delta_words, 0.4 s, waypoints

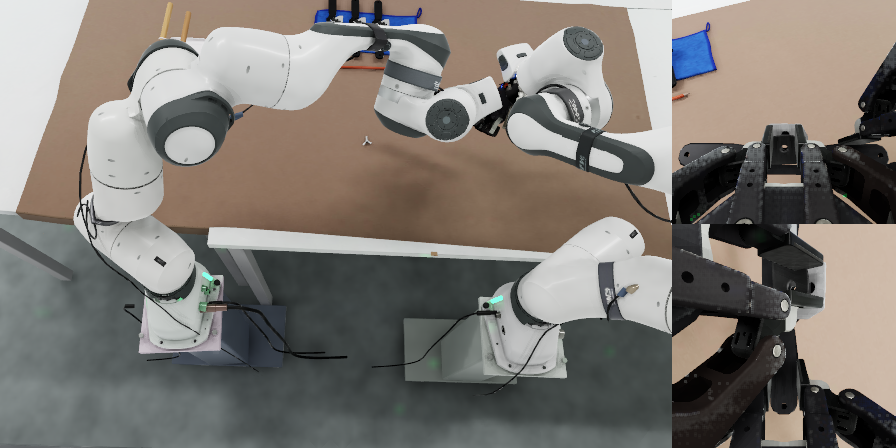R 347 964 643, -18 96 19, 43 -10 90, 24. L 287 939 679, 29 73 63, 90 2 -43, 23. Camera 1114, 1 93 37, 100 -1 0

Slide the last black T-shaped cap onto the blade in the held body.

R right 1 up 1 near 1 tipaway 0 close 24 L right 2 down 2 away 2 cw 1 close 23
